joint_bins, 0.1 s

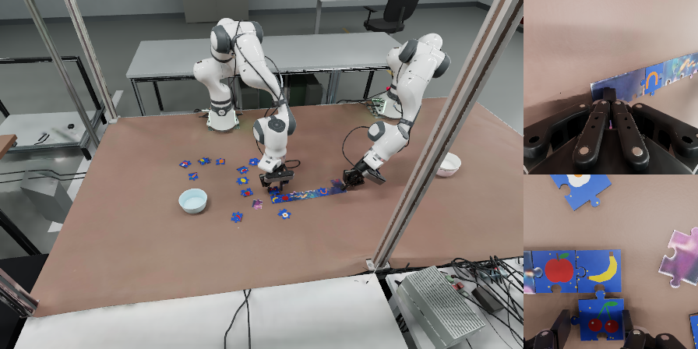R joints 23 33 -3 -115 4 148 13, 562 -310 18, 0 0 -100, 8 -100 0, 54. L joints -20 56 -22 -87 -29 157 -6, 588 7 16, 1 -57 -82, 1 -82 57, 0. Camera 1492 -486 987, -73 9 -68, 12 99 0

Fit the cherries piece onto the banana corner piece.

128 128 128 128 128 128 128 125 128 128 128 128 128 128 128 0
